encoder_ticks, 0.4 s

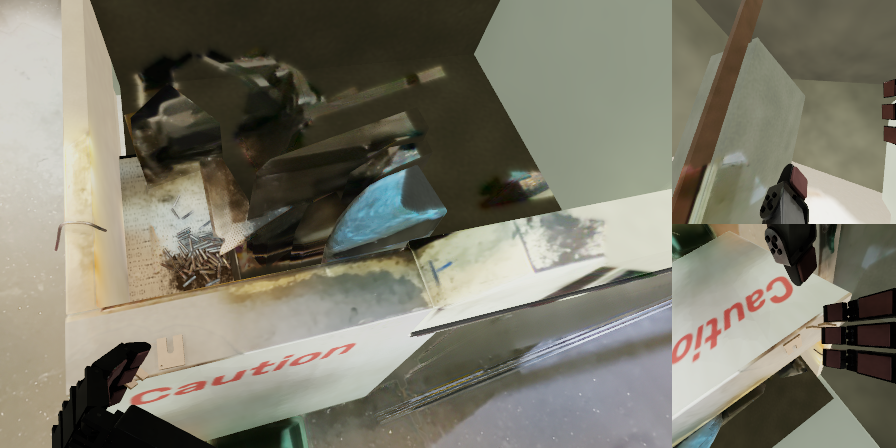R joints 114 -88 -140 -72 3 -16 -26, 411 21 5, 21 73 -65, 94 4 35, 61, tips -27 90 163, -20 152 178, -26 175 155, -26 195 128. L joints 82 38 157 107 111 -53 127, 355 488 87, 79 1 -61, -61 -2 -79, 122, tips -34 -91 164, 70 -223 214, 64 -250 188, 61 -267 155. Camera 289 -115 700, 44 -25 -86, -26 -95 14
3343,1047,453,1233,2077,1863,1750,61,-27,90,163,-20,152,178,-26,175,155,-26,195,128,2980,2481,3829,3266,3309,1450,3492,122,-34,-91,164,70,-223,214,64,-250,188,61,-267,155

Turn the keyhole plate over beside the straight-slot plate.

3347,1067,472,1231,2167,1834,1866,60,-28,90,163,-20,152,178,-26,175,155,-25,195,128,2980,2481,3829,3266,3309,1450,3492,122,-34,-91,164,69,-223,214,64,-250,188,61,-267,155
